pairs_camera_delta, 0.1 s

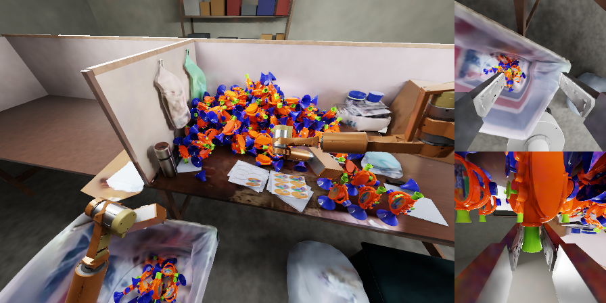R 440 40 611, 94 14 31, -15 -65 75, 18. L -289 282 600, 4 53 85, 96 -25 11, 59. Base. Camera 600, 0 -76 -66

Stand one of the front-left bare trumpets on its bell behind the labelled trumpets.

R: position x=-1 y=+7 z=+8 rotation rx=-0.2 ry=+0.3 rz=-0.2 grip=-18 | L: position x=+0 y=+0 z=+0 rotation rx=-0.1 ry=+0.0 rz=-0.1 grip=-1 | base forward=+0 left=+0 turn_left=+0.0
